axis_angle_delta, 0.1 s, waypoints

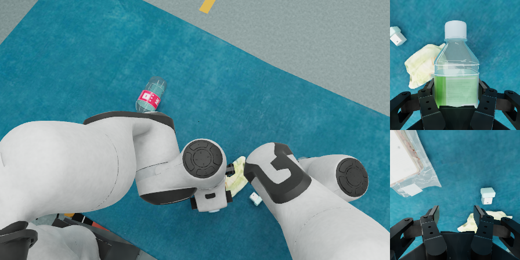R 397 -168 81, 10 22 -97, -92 40 0, 53. L 321 6 84, 13 -1 -99, -58 81 -8, 55. Camera 127 -49 1023, 30 14 -94, 43 -91 0

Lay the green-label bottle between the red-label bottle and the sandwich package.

right position: 0.0 0.0 0.0; rotation: -0.90 0.21 0.38 0.5; gripper: 5.4
left position: 0.1 0.0 0.0; rotation: -0.60 -0.29 -0.75 0.4; gripper: 4.1
